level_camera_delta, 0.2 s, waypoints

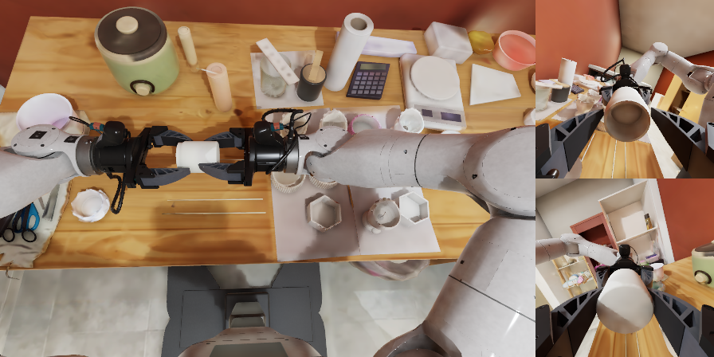R -88 519 232, -100 0 -3, -2 34 94, 59. L -126 518 231, 100 0 2, 2 -34 -94, 83. Camera 721, 6 94 34, 100 -7 0

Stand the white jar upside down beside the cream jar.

R515502502501499496479 L468504498500500505499
